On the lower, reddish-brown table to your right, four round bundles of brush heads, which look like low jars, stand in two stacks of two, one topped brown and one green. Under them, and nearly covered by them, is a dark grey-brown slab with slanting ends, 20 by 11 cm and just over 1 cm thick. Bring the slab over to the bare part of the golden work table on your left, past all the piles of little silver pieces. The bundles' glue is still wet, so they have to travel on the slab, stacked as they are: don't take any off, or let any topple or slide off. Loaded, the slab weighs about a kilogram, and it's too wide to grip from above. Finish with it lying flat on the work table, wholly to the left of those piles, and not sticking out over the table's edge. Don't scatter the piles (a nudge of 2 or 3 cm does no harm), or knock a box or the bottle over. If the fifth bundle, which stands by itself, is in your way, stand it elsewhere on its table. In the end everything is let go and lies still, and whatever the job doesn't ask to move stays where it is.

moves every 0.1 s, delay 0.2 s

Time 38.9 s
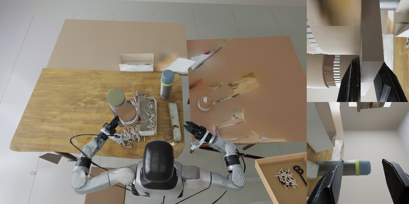C563 R540717331416496554502400496049e589714265 L459715343558492581503600508012e426708262

R509529502493506492500 L464489493509486496490
R510529502493506492500 L463490490509485496490
R509529501493506492500 L466489489509485496490
R509529501493506492500 L466489490509485497490
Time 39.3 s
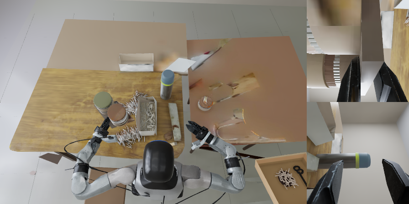C563 R543718332420495560503400495049e589716263 L445718341542492590502600508012e427709256

R509529502493507492500 L464489489510485498490
R509529502492506492500 L467489489510486498490
R509529501492506492500 L464490489510485498490
R509529501492506492500 L463491488509484499490
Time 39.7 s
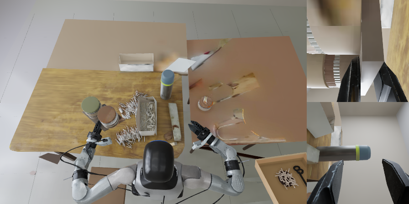C563 R547719333425493566504400494049e588718260 L432721338525491596501600509012e429710251

R509529501493506492500 L467490489509486499490
R508529501493506492500 L468492484509485500490
R509530502492506493500 L469493479510485500490
R508529501492505493500 L478492481509489500490
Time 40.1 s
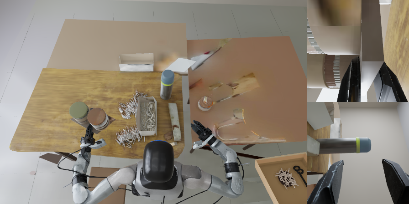C563 R550720334430492571504400493049e588720258 L420725334506492599499600508012e430711247

R508529500491505493500 L482494477508489501490e511508485
R510530500491506493500 L487495472508490501490e515508481
R509528500491505492500 L491495472508491501490
R507527498492504492500 L492497472507491502490
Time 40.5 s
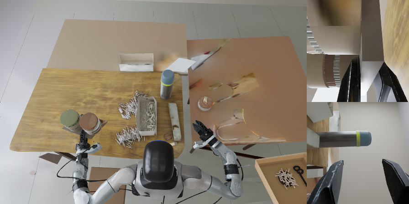C563 R553722335435491576505400492049e587721257 L411729326490491599499600508012e433713243

R508527497491504492500 L496497470507492502490
R509528496491504493500 L497496471508493503490
R509527495491504493506 L495501471507493503490
R511527494491504493506 L495505471507493503490
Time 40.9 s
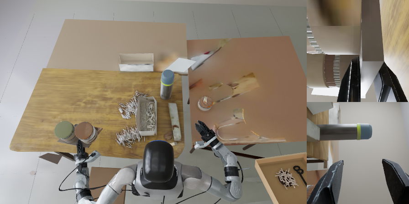C563 R556722335440491579504400491049e586722255 L406734315477492597498600508012e439716236

R508526495491503493500 L496501478507495503490
R508526495490503493500 L497506483506497503490
R510527494490504493500 L500510487507499503490
R513528493490504493506 L500515489507499503490
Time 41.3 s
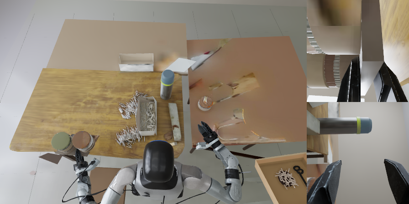C563 R560723334444490582504401491054e585723252 L403741305468493594497600507012e443718233

R513528493490504493506 L499517491506499503490
R513528493490504493506 L500511497506501503490
R514528492490505494500 L501507499506501503490
R514528492490505494500 L501506499503501502490
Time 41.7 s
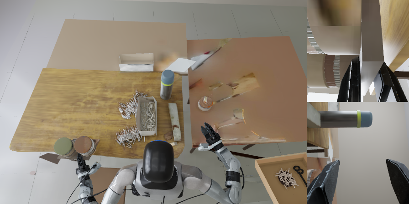C563 R565724332448490585503401491060e584723250 L403751302466492594497600507012e443724234

R513528493489505494500 L501506500501501501490
R513528493489504494506 L502505500499501500490
R513527493489505494506 L503503502498501500490
R513528492489505494506 L503500506498502500490
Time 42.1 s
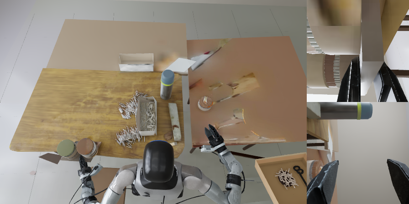C563 R570724331454490588503401490063e583723247 L403758301466497594499600503012e443728235

R513528492489505495500 L504501509497502500490
R513528492489504495500 L503501509497502500490
R513528492488504495500 L504500511
R513529492488505495505 L504500509498502500508
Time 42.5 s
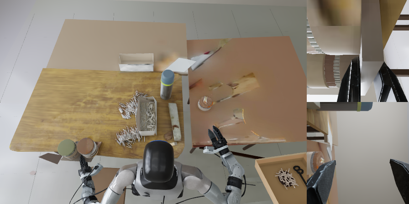C563 R575725329459489591503401489069e582724245 L403759302465498594499600502012e443728235

R513529492488505495505e496502493 L504500508
R513529493488505495506 L505500504499503500520
R513529493488504495500 L506500500499504500520
R513529493488504495505 L510499492500504499514
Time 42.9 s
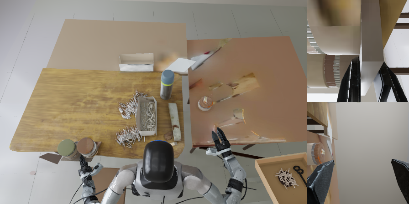C563 R580726327465489593502401489074e581724244 L403759302464499593498600501016e443728235

R512528492488504496500 L512501486499504499500
R508527493488503496500 L510501484
R505527494487502496500 L508503484
R504527495487502496500 L507503485
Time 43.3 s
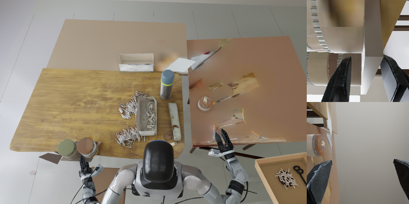C563 R584726325470489595502401489079e580725243 L405758300466497594498600503033e444727234

R503528495487502496500 L507503486497501499500
R503527496488501496500 L506503487497501499500
R502527496487501496500 L506503489
R501527496487501496500 L505503490
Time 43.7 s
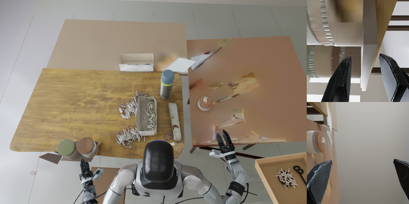C563 R586727324472489595502401489079e580725242 L406758296467497594498600503033e445726233

R500527496487500496500 L505503490
R500526497488500496500 L505503490
R501527496488500496500 L504503490497500499500
R499526497487500496500 L504503492497500499500
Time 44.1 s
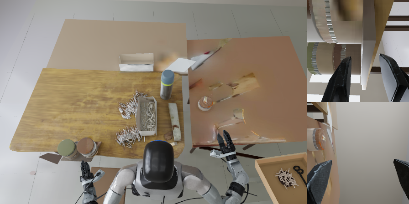C563 R587727324474489596501401489079e580725242 L407758294467497594498600503033e446725232

R499526497487500496500 L503503493497500499500
R498526497487500497500 L503503495497501499500
R498525497488499497500 L503502495
R498525497488499497500 L502503495497501500500
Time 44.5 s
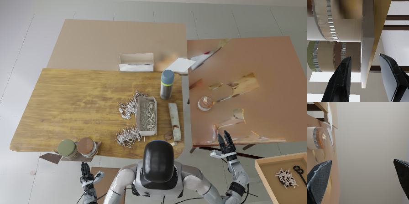C563 R588727324474489596501401489079e580725242 L407759293467497594499600503033e446725232

R498525497488499497500 L502502496497501500500
R497526497487500497500 L502503496497500500500
R497526498487500497500 L503502497
R497521498490499497500 L503502497
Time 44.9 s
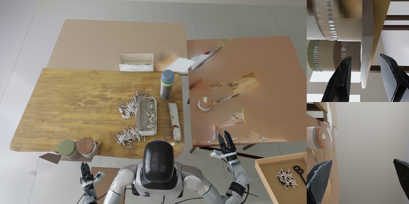C563 R588728323474490596501401490079e580725242 L407759292467497594498600503033e446725232

R498518498492499498500 L503503497497501499500
R498518498492499498500 L502503496497501499500
R498518498491500498500 L502503496497501499500
R498518498491500497500 L502503497497501499500
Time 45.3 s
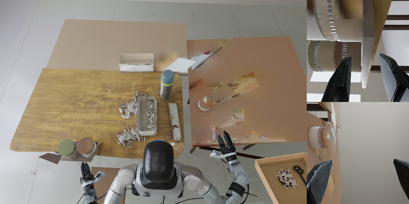C563 R588729323474492596500400492079e579725242 L407758292467496594498600503033e446725232

R498518498491500497500 L503502497497501499500
R498517498492499498500 L503502497497501499500
R498517498492499498500 L503502497497501499500
R499517498492500498500 L502502497497501499500
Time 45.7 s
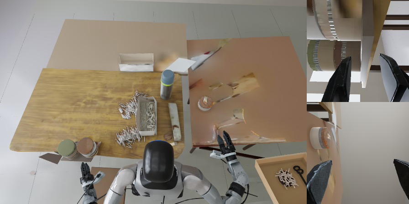C563 R587729323474493596500400493079e579725242 L407759292467497594498600503033e446725232

R498517498492500498500 L502502497497501499500
R498517498492500498500 L502502498
R498517498492499498500 L502502498
R498518498492499498500 L502502498
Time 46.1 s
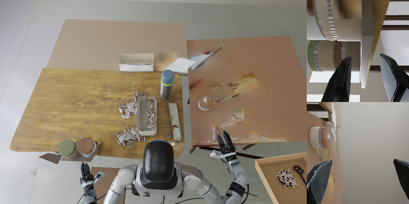C563 R587729323474493596500400493079e579725242 L408759292467498594498600502033e446724232

R499518498492500498500 L501502498
R498518498491500497500 L501502498
R498518498491500497500
R498517498491499498500
